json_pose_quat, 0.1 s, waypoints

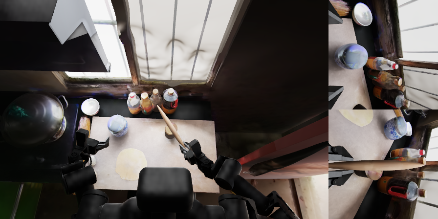R 324 -108 192, 62 47 -62, 59 -81 -2, 18. L 361 332 260, 78 -23 -58, -26 -97 3, 107. Camera 77 7 1286, 39 0 -92, 2 -100 1
{"right": {"position": [0.324, -0.108, 0.192], "rotation": [0.145, -0.858, -0.275, -0.408], "gripper": 0.018}, "left": {"position": [0.361, 0.332, 0.260], "rotation": [0.073, 0.882, -0.110, 0.452], "gripper": 0.107}}

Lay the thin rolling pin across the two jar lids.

{"right": {"position": [0.352, -0.088, 0.188], "rotation": [0.166, -0.832, -0.324, -0.419], "gripper": 0.000}}
